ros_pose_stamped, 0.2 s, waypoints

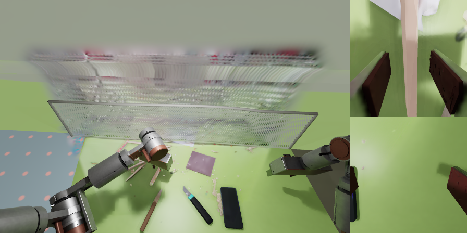R 382 -426 164, 25 1 -97, -1 -100 -1, 84. L 471 92 44, 9 -4 -99, -39 -92 0, 36. Base. Camera 61 -1 814, 71 1 -71, 1 -100 -1
right_pose: {position: {x: 0.3824, y: -0.4262, z: 0.1642}, orientation: {x: -0.992, y: 0.006, z: -0.127, w: 0.007}}
right_gripper: {position: 0.0840}
left_pose: {position: {x: 0.4706, y: 0.0919, z: 0.0441}, orientation: {x: 0.979, y: -0.198, z: 0.051, w: 0.010}}
left_gripper: {position: 0.0359}
base: {forward: 0.0000, left: 0.0000, turn_left: 0.000}

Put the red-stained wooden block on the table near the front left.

right_pose: {position: {x: 0.3818, y: -0.4270, z: 0.1637}, orientation: {x: -0.992, y: 0.006, z: -0.126, w: 0.007}}
left_pose: {position: {x: 0.4688, y: 0.0927, z: 0.0353}, orientation: {x: 0.979, y: -0.197, z: 0.049, w: 0.007}}
left_gripper: {position: 0.0360}
base: {forward: -0.0001, left: 0.0000, turn_left: 0.000}
